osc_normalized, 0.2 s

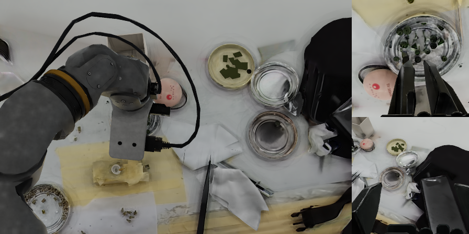R 167 -276 188, 75 33 -57, 39 -92 -3, 82. L 304 49 24, 6 -2 -100, 22 97 0, 11. Camera 97 14 711, 26 -3 -96, -13 -99 0

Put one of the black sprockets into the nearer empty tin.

[0.000, 0.000, 0.000, 0.000, 0.000, 0.000, -1.00, 0.003, -0.008, -0.015, 0.000, 0.000, 0.000, 0.75]
